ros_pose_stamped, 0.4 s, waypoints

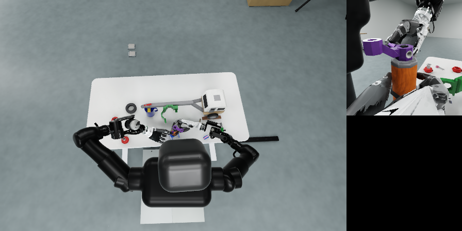R 291 5 169, -49 87 0, 87 49 1, 39, tips -17 114 200, -17 170 214, -29 117 165, -49 121 160, -70 124 156. L 255 20 212, 5 -100 -1, 0 1 -100, 12, tips 20 112 205, 22 157 209, 30 114 158, 51 119 153, 72 125 149. Camera 2 26 1207, 35 -1 -94, 0 -100 1
right_pose: {position: {x: 0.2909, y: 0.0046, z: 0.1689}, orientation: {x: -0.352, y: -0.612, z: -0.360, w: 0.610}}
right_gripper: {position: 0.0391}
right_thumb: {thumb_x: -0.0170, thumb_y: 0.1145, thumb_z: 0.2002}
right_index: {index_x: -0.0170, index_y: 0.1698, index_z: 0.2141}
right_middle: {middle_x: -0.0287, middle_y: 0.1172, middle_z: 0.1648}
right_ring: {ring_x: -0.0494, ring_y: 0.1211, ring_z: 0.1599}
right_little: {little_x: -0.0698, little_y: 0.1241, little_z: 0.1555}
left_pose: {position: {x: 0.2554, y: 0.0203, z: 0.2118}, orientation: {x: -0.017, y: 0.709, z: -0.705, w: 0.016}}
left_gripper: {position: 0.0123}
left_thumb: {thumb_x: 0.0203, thumb_y: 0.1125, thumb_z: 0.2054}
left_index: {index_x: 0.0217, index_y: 0.1568, index_z: 0.2086}
left_middle: {middle_x: 0.0302, middle_y: 0.1143, middle_z: 0.1576}
left_ring: {ring_x: 0.0510, ring_y: 0.1193, ring_z: 0.1530}
left_little: {little_x: 0.0717, little_y: 0.1246, little_z: 0.1488}

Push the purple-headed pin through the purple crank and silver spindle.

right_pose: {position: {x: 0.2908, y: 0.0044, z: 0.1688}, orientation: {x: -0.352, y: -0.612, z: -0.360, w: 0.610}}
right_gripper: {position: 0.0000}
right_thumb: {thumb_x: -0.0170, thumb_y: 0.1143, thumb_z: 0.2003}
right_index: {index_x: -0.0170, index_y: 0.1702, index_z: 0.2141}
left_pose: {position: {x: 0.2578, y: 0.0191, z: 0.2118}, orientation: {x: -0.016, y: 0.710, z: -0.704, w: 0.016}}
left_gripper: {position: 0.0000}
left_thumb: {thumb_x: 0.0202, thumb_y: 0.1118, thumb_z: 0.2055}
left_index: {index_x: 0.0217, index_y: 0.1571, index_z: 0.2086}
left_middle: {middle_x: 0.0301, middle_y: 0.1143, middle_z: 0.1574}
